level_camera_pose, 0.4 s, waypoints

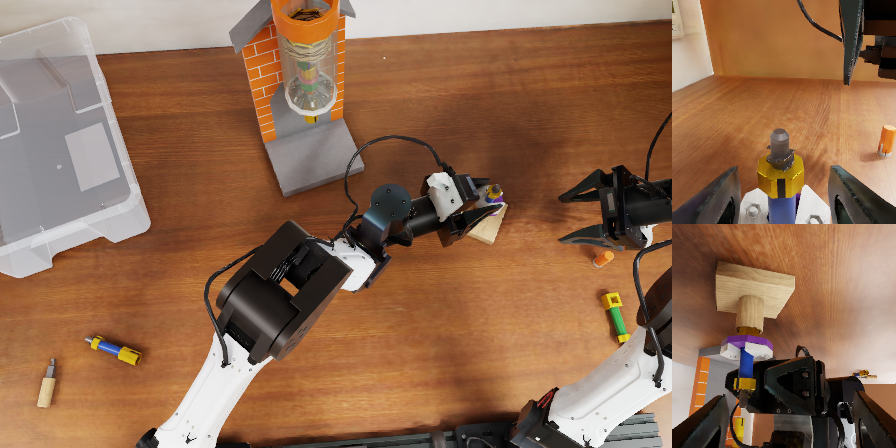R 344 759 309, -70 71 11, -13 2 -99, 60. L 239 790 360, 95 -1 32, 32 0 -95, 43. Camera 893, 0 93 37, 100 0 0
R586690327430571511487502401060 L560698340595499532532500405043

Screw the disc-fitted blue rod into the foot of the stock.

R586690327430571511487503401061 L560698340594499534534501406042
